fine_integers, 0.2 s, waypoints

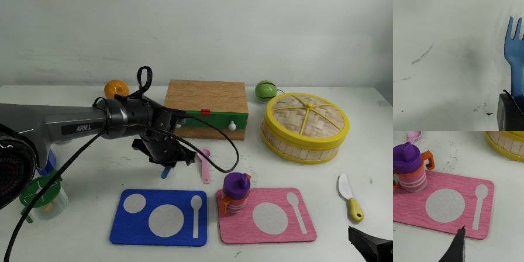R 186 -250 170, 79 21 -57, 25 -97 -1, 75. L 428 77 39, 34 -9 -94, -28 -96 -1, 12. Camera 12 19 520, 74 -1 -67, -1 -100 1
18567,-25036,16980,-26634,-3298,-13835,7476,42810,7682,3910,30167,-4365,5459,1228

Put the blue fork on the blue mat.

18570,-25028,17004,-26631,-3297,-13835,7602,39895,6522,6980,30373,-3546,5357,0
